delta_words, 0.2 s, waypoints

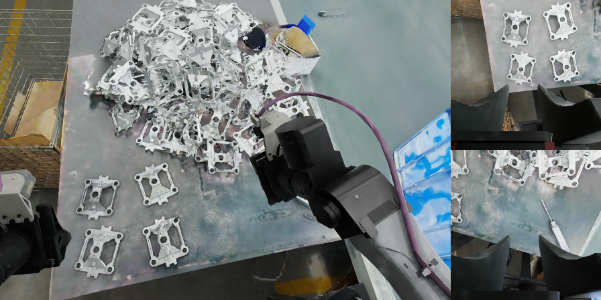R 100 545 200, -29 80 53, 87 0 49, 45. L -312 514 79, -5 78 62, 100 0 9, 46. Camera 763, 0 90 44, 100 0 0

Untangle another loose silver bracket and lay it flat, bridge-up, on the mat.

R right 2 up 1 near 3 tipaway 0 open 1 L left 1 tipaway 0 open 1
